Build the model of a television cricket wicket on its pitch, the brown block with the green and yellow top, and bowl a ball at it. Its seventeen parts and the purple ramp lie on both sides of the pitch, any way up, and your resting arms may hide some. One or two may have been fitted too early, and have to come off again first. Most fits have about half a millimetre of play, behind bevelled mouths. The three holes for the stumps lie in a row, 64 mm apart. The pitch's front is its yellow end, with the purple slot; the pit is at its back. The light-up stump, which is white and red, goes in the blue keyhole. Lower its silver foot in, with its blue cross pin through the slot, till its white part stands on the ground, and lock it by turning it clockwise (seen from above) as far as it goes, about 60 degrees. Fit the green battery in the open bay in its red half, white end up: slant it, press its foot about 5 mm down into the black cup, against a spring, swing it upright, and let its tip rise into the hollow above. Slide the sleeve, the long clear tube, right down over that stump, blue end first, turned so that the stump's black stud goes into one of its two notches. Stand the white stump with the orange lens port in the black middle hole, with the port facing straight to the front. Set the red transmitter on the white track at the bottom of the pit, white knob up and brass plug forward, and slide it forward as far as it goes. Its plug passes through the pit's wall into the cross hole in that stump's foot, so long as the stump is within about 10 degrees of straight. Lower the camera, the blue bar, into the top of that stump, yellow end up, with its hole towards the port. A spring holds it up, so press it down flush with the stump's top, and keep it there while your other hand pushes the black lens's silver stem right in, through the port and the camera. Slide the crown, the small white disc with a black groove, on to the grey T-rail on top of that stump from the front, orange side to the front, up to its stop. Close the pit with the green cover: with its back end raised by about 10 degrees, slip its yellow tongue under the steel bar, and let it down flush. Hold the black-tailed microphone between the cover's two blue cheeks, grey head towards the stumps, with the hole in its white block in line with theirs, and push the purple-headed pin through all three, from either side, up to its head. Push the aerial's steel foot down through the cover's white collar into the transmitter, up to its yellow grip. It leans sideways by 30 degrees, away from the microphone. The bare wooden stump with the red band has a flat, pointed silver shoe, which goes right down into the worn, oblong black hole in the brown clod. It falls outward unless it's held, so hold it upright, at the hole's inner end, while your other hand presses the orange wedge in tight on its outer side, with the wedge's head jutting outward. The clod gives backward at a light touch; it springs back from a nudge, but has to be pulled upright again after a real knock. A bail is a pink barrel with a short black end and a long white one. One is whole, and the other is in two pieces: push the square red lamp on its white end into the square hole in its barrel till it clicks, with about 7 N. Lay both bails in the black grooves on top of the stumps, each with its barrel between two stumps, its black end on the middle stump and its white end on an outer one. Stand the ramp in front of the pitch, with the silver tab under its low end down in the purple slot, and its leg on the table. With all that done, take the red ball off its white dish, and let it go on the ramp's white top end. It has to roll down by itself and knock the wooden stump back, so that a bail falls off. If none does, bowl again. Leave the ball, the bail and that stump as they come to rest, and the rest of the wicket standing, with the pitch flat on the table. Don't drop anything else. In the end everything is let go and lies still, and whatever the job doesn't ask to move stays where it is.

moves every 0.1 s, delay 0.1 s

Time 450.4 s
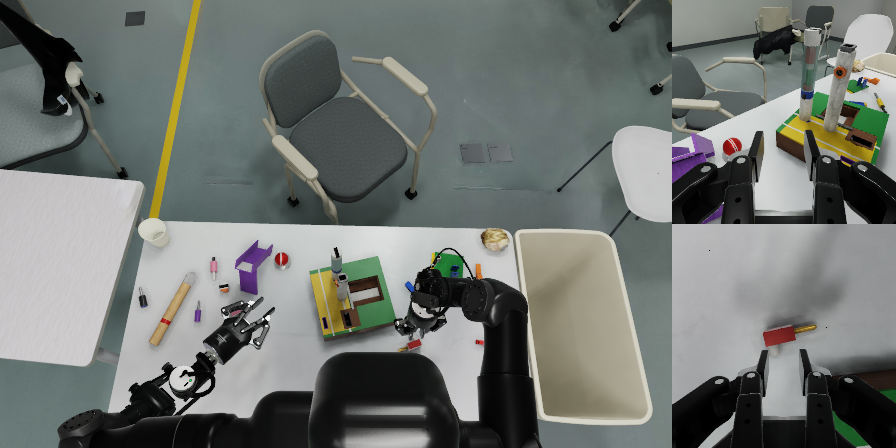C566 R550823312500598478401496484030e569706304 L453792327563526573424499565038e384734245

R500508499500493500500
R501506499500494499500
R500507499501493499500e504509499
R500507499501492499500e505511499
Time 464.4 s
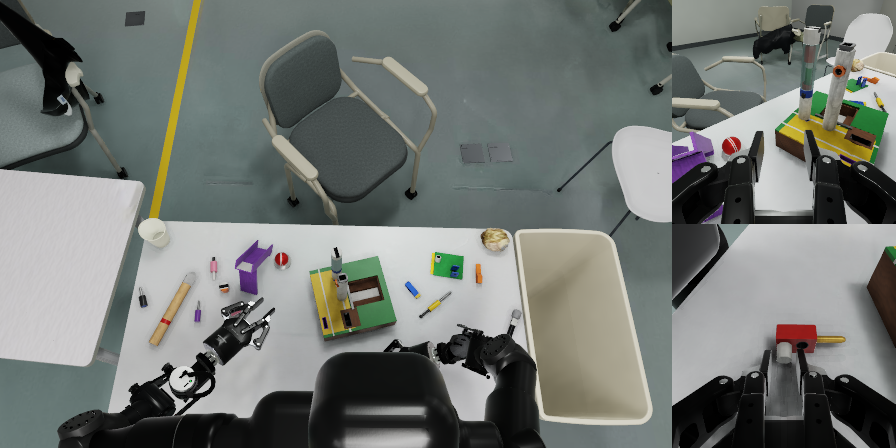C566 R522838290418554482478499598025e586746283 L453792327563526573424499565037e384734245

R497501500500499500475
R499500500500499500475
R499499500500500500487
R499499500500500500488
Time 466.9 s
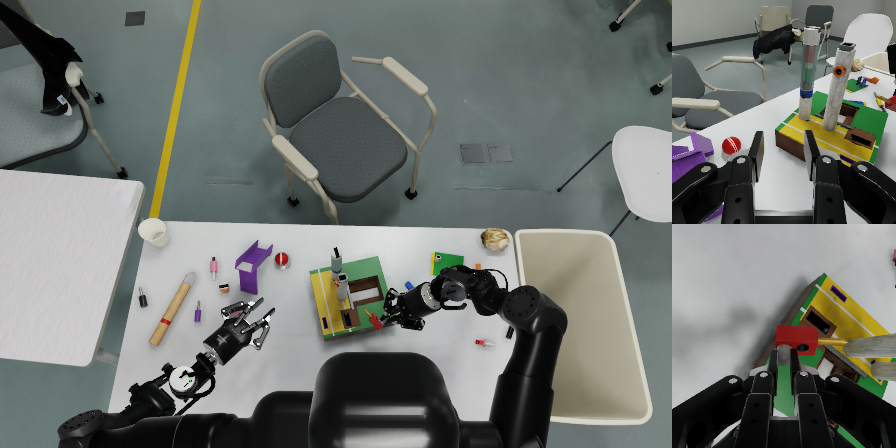C566 R528811322445583487430463561014e587710300 L453792327563526573424499565037e384734245

R495500521514489492490
R494501522515490492490
R494502519514490492490
R494503518514490492490
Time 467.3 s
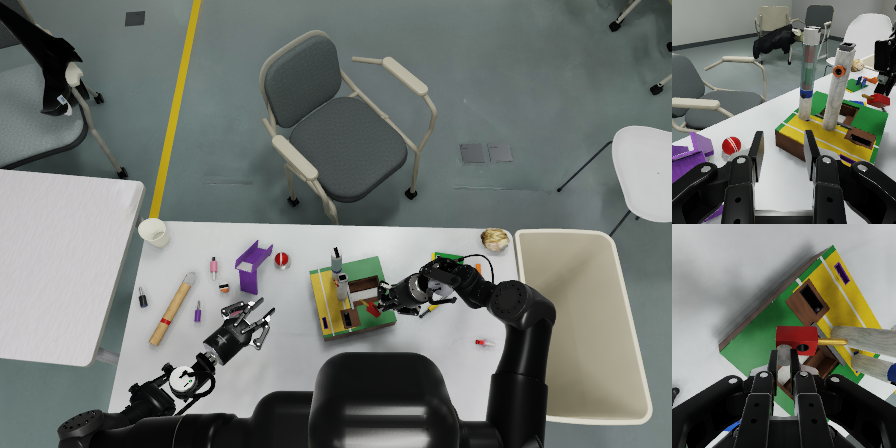C566 R526811331457590498418461541014e581707302 L453792327563526573424499565037e384734245

R493504518514489492490
R493504517514489491490
R494505516514490491490
R495505514514490491490e488503501
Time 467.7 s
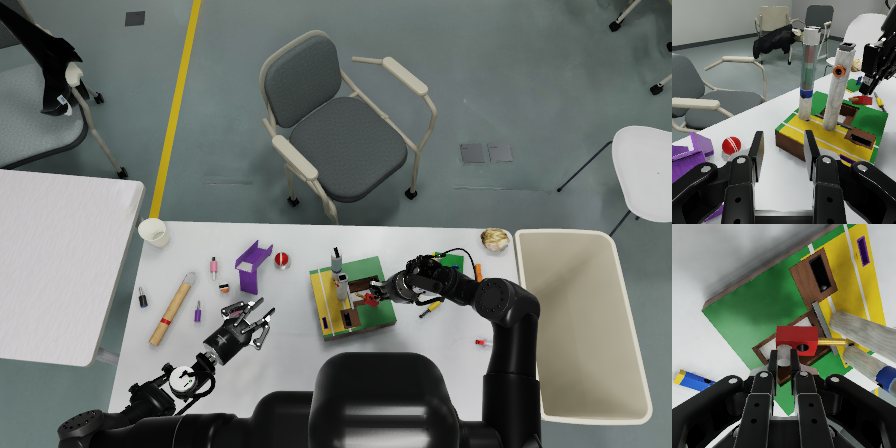C566 R524814339469594513407467518014e574706304 L453792327563526573424499565037e384734245

R496505511514489491490e490504501
R495506509513490492490
R496507508513490491490
R497506508512490491490
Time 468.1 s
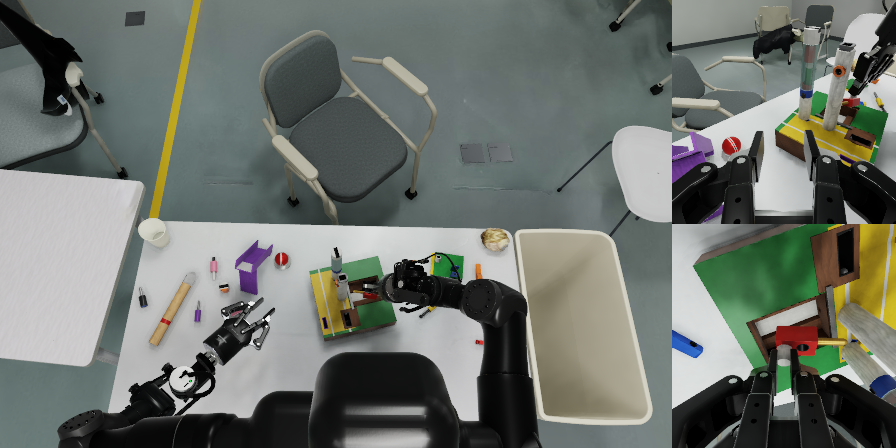C566 R523816345479593529402478499014e569707304 L453792327563526573424499565037e384734245

R498503503507493495490
R499503503508494495490e498507499
R500505505511492492490e496510499
R498506499507494494490
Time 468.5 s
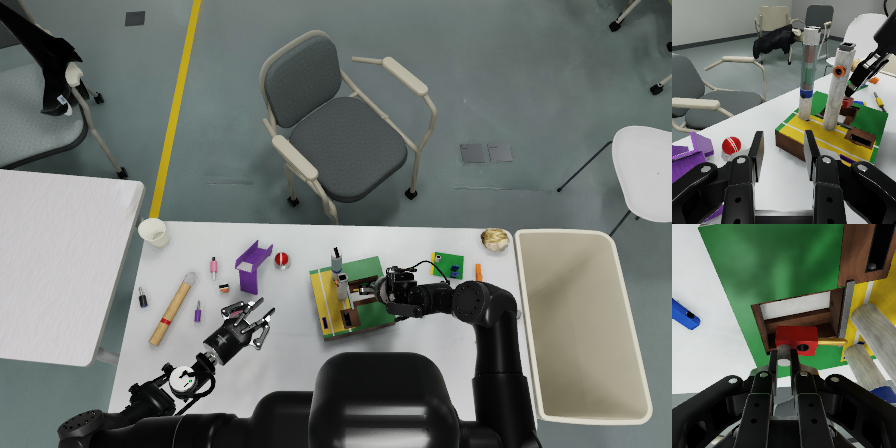C566 R523817347484591538402488487014e565709304 L453792327563526573424499565037e384734245

R497505499508494494490
R500506503511492492490
R498506499507493495490
R499503498502497498490
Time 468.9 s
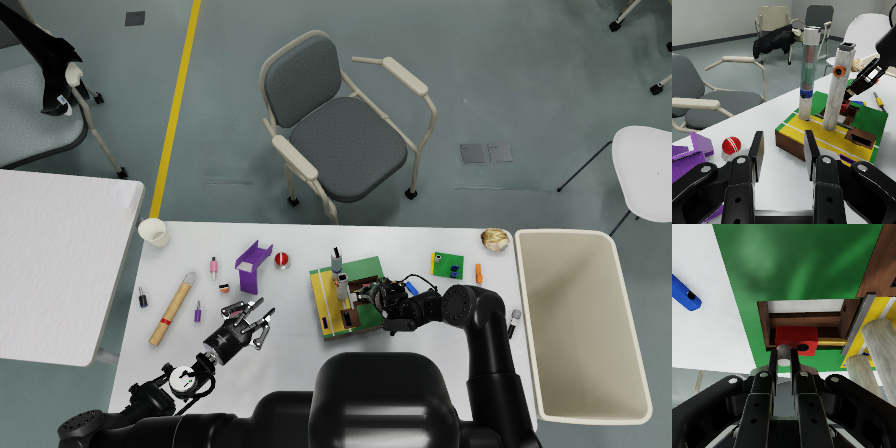C566 R523820347488586549403500476014e561712304 L453792327563526573424499565037e384734245

Re504503500
Re505503500
hold
hold
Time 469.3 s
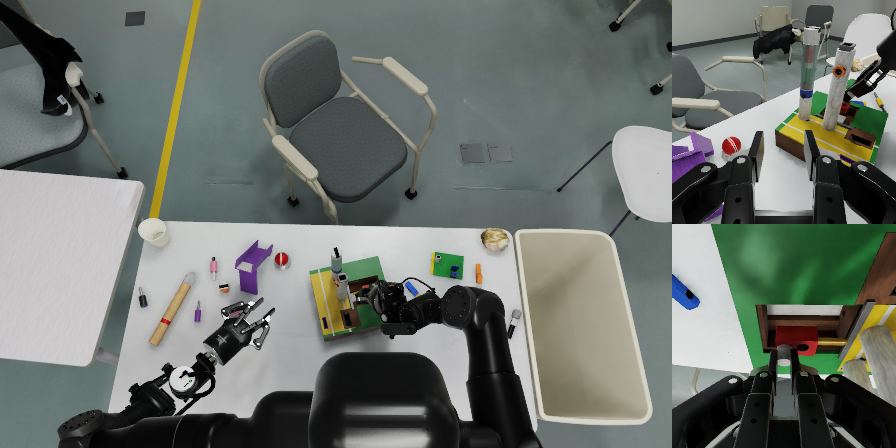C566 R523820347488586549403501475014e561713304 L453792327563526573424499565037e384734245

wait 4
R500506500500501500490
R500513500500502500490
R499516499499502500490
R499516499499502500490
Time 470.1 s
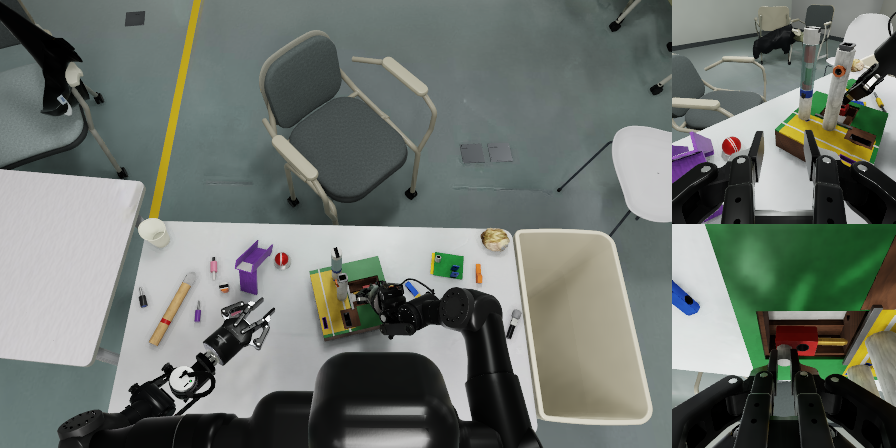C566 R523824348489586549403501478014e561717303 L453792327563526573424499565037e384734245

R498515499
R497514498e502518495
R497511498e504515496
R501509498
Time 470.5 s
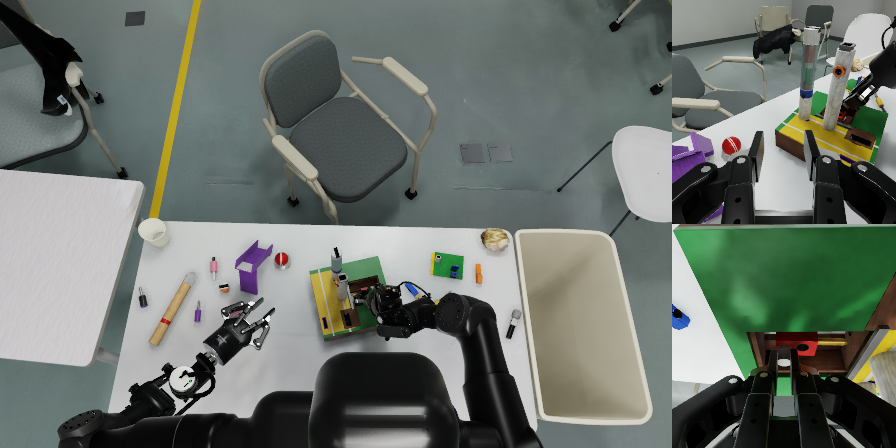C566 R522828347490587549402501478014e560722302 L453792327563526573424499565037e384734245

R501506499
R499506499
R496505498
R500500500
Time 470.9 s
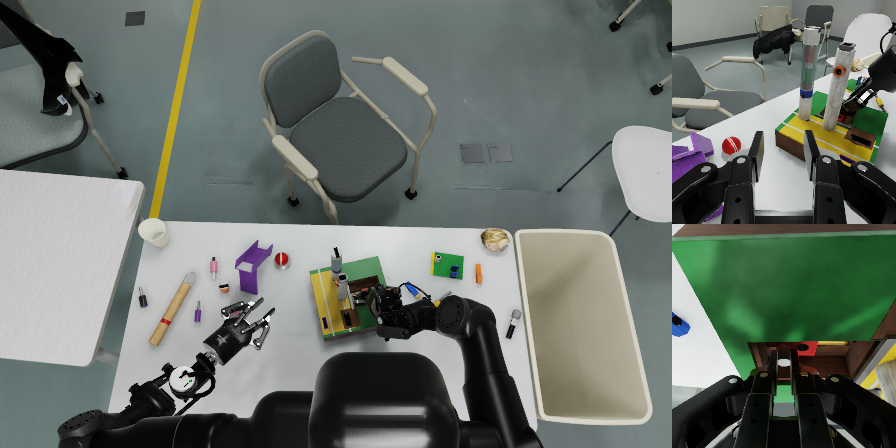C566 R522830348490586549402501479014e561724301 L453792327563526573424499565037e384734245

R500500500
R504503502
R504502501
R504500501
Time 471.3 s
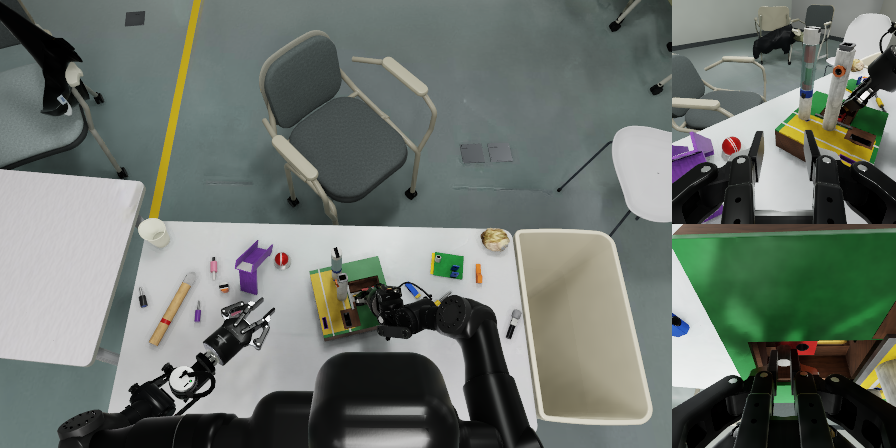C566 R523830348489587549402500478014e561724301 L453792327563526573424499565037e384734245

R503501500
R503501500
R502501499501501499490
R501502497
R501499498
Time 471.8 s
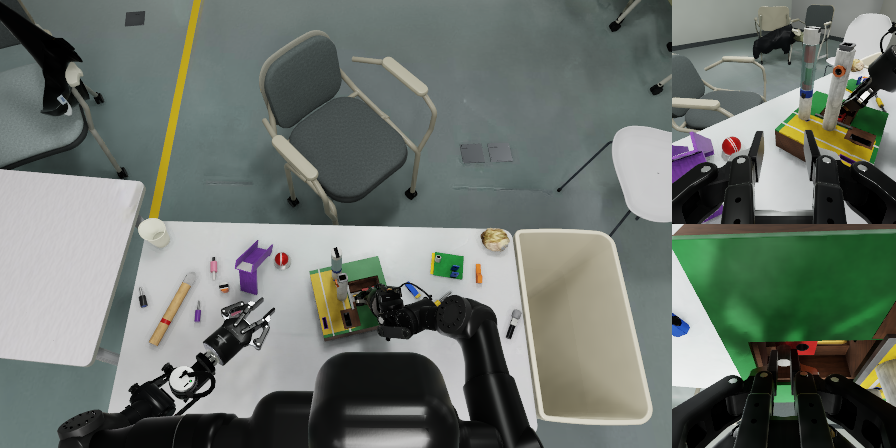C566 R523830348490586550402500479014e561724301 L453792327563526573424499565037e384734245

R501495498
R501496498
hold
hold
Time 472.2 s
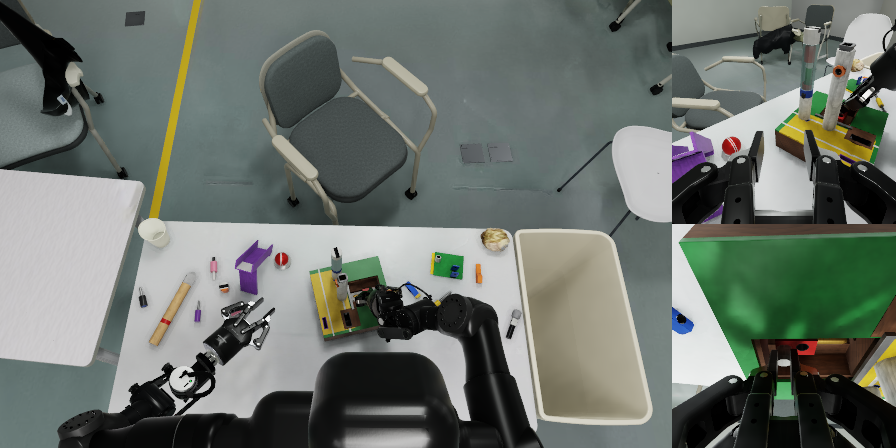C566 R523829347490586550402501479014e561723301 L453792327563526573424499565037e384734245

hold
R499500500503499501490
R499501501505498501490
R500502501505497501490
R499502501505497502490
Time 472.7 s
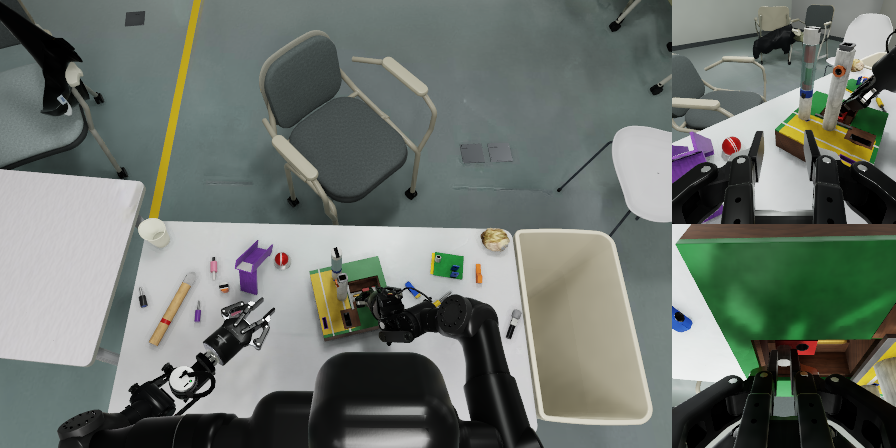C566 R523829348489584553403501477014e562724301 L453792327563526573424499565037e384734245

R499503500503499501490
R500504500
R499503501e505507497
R500503501e506508497
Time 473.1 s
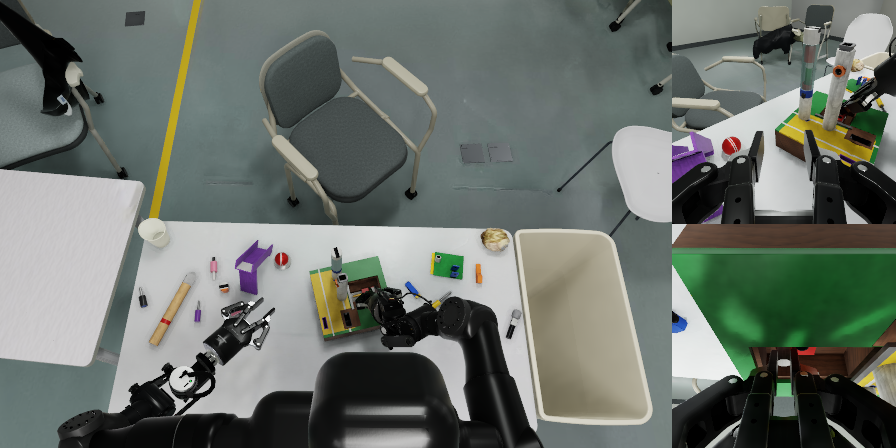C566 R522830347487582556403501476014e562726300 L453792327563526573424499565037e384734245

R501503501
R501504501
R499504500
R497504500
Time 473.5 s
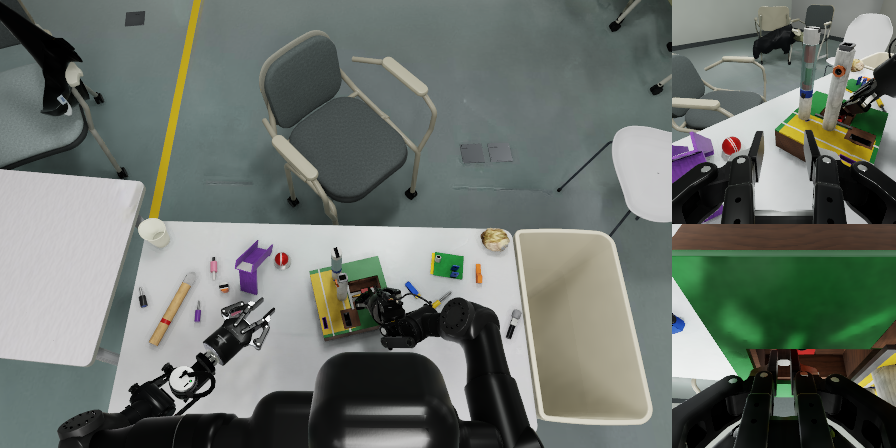C566 R522830348487582556403501476014e563727300 L453792327563526573424499565037e384734245

R495504499
R493504499
R500500500
R500500500500500500490
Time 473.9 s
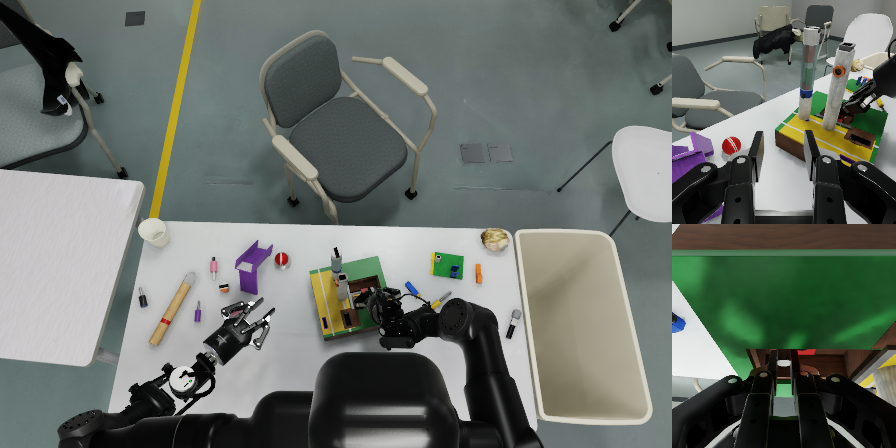C566 R522830348488581557403501477014e563727300 L453792327563526573424499565037e384734245

R505501500
R504502500
R503501500
R503501500
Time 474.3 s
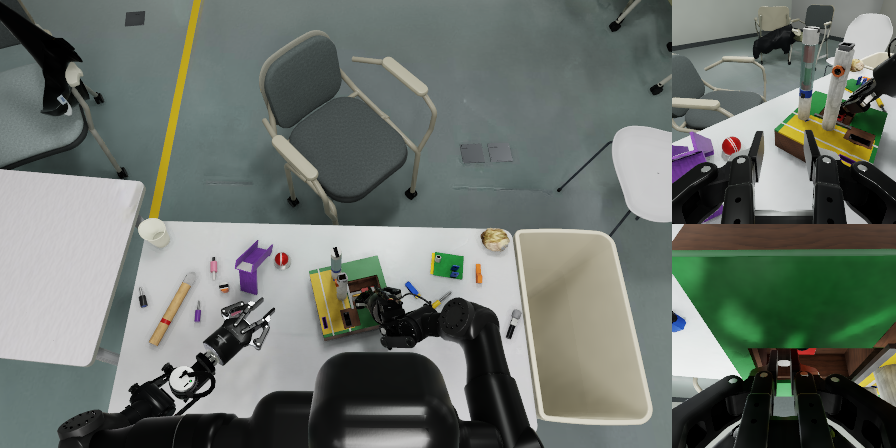C566 R522830348487581557403501477014e563727300 L453792327563526573424499565037e384734245

R503501500
R503501500500500499514
R503501500500500499507
R503501500500500499505
R505501501
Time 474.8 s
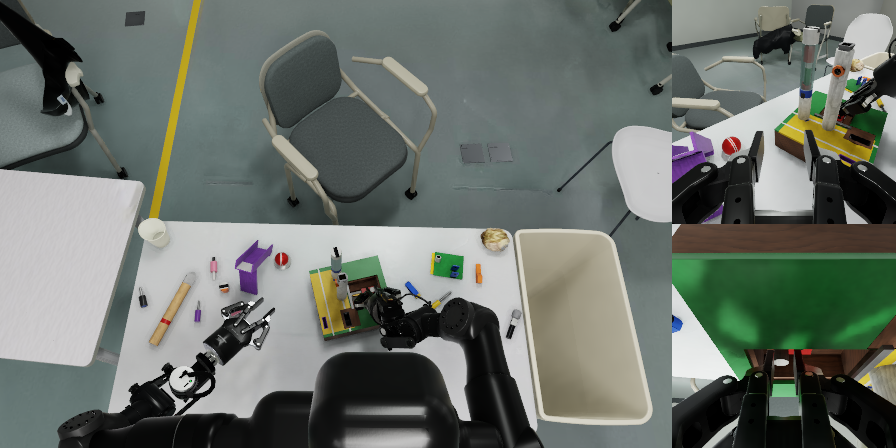C566 R522830348486581556403501476020e563727300 L453792327563526573424499565037e384734245

R505501501
R504501501
R504501501
R504501501
R504501501
R504501501
R504501501
R504501501
R504501501
R504501501
R504501501
R504501501
R504501501
R504501501
R504501501
R502501501
R500501500
R499500500
R497500499
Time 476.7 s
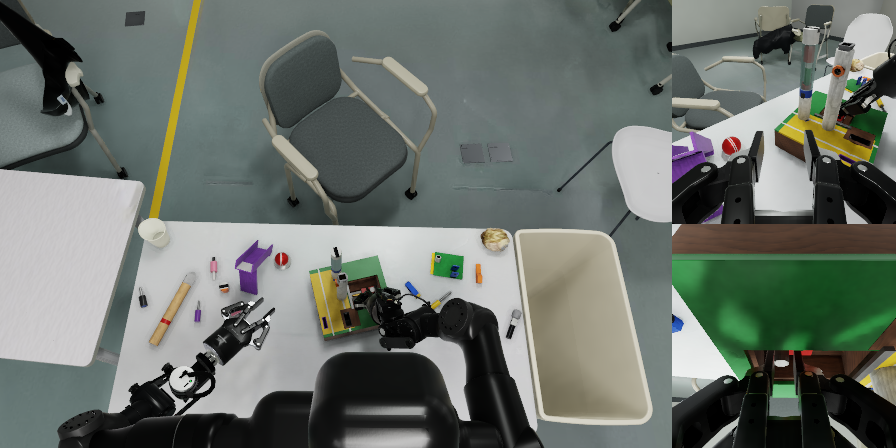C566 R522830348487581557403501476020e562727300 L453792327563526573424499565037e384734245

R495500499
R494500499
R492500498
R492500498
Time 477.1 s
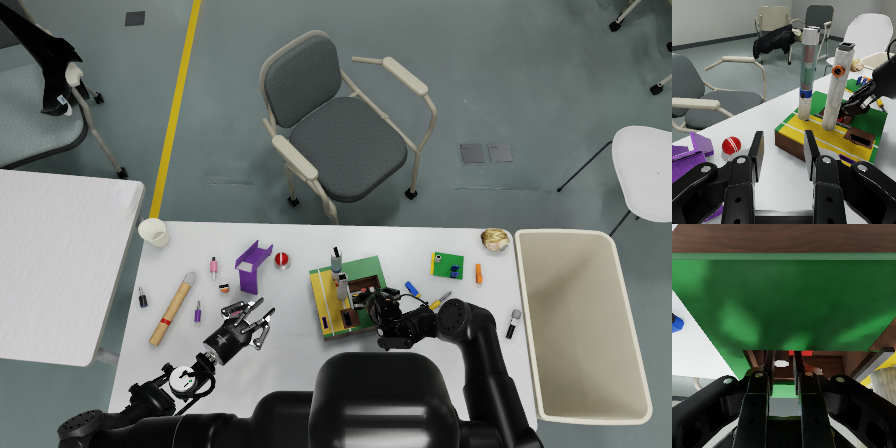C566 R521830348489581557403503477020e562728300 L453792327563526573424499565037e384734245

R491499498e501504498
R491499498e502505498
R493500497
R493500498
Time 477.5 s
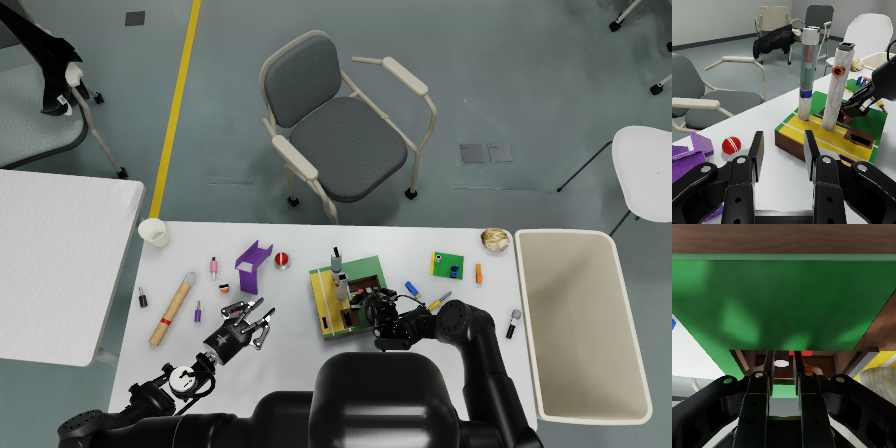C566 R519830347489582557403503477020e561729299 L453792327563526573424499565037e384734245

R493500499
R494500499
R496499499
R496499499
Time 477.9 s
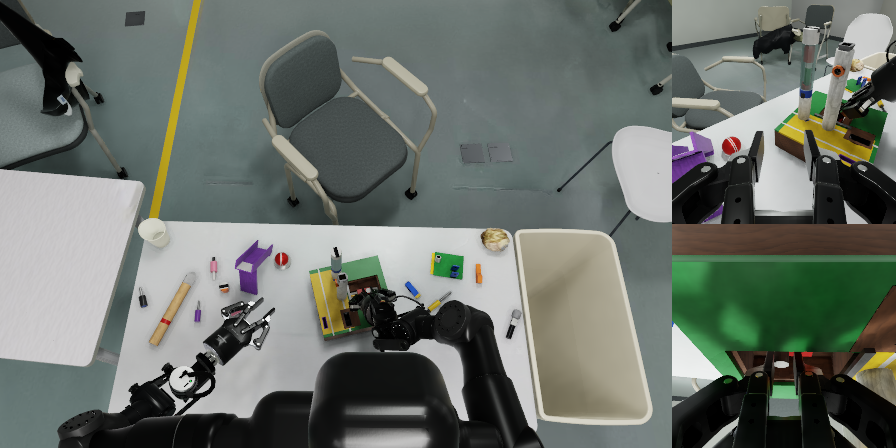C566 R518831347489582557403503477020e561729299 L453792327563526573424499565037e384734245

R496499499
R496499500
R496499500
R496499500
R496499500
R496499500
R497499499
R498499499
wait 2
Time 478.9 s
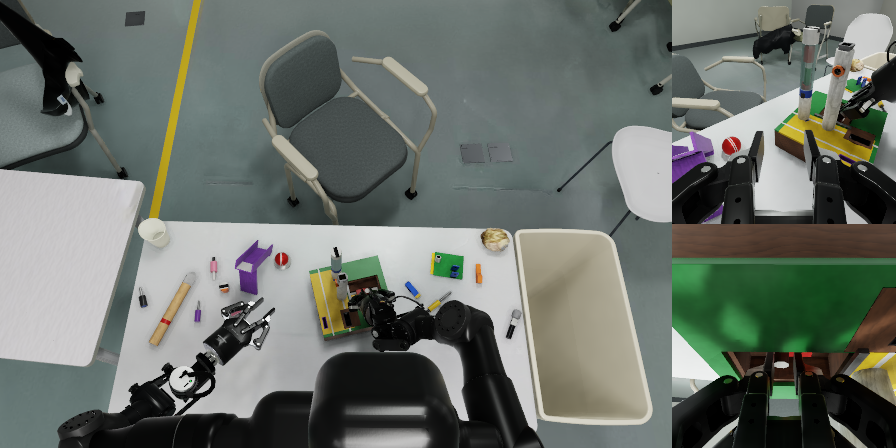C566 R518831346488582556403502477020e561729299 L453792327563526573424499565037e384734245

hold
R502500502
R505500502
R505500502500500500480
R502500500500500500480
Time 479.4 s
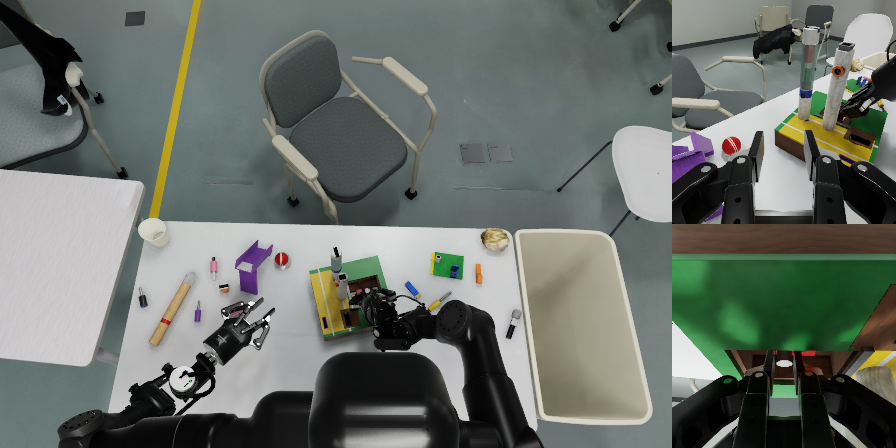C566 R519830347488582556403502476014e562729299 L453792327563526573424499565037e384734245

R501500500500500500488
R501500500500500500488
R501500500500500500488
R498500500
R496500499
R495500498
R495500498
